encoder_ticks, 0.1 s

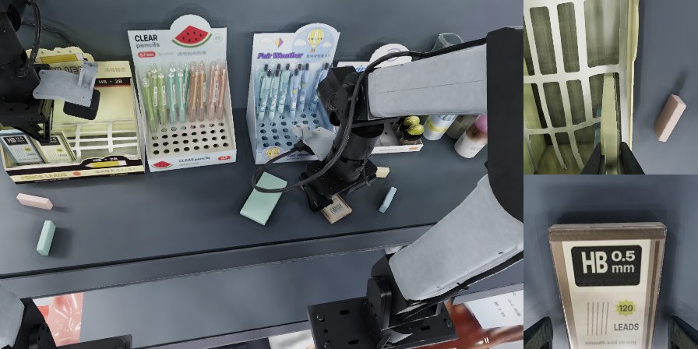R joints 4 87 41 -44 -1 -19, 217 -210 6, -1 2 -100, 39 -92 -2, 67. L joints 2 105 84 -70 0 92, 333 240 101, -2 0 -100, -100 1 2, 9. Camera -91 15 554, 55 -17 -82, -18 -98 9
2095,3039,2516,1542,2037,1835,67,2067,3244,3004,1248,2048,3100,9

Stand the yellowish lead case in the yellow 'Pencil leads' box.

2095,3039,2516,1542,2037,1835,68,2076,3230,2988,1262,2056,3113,0
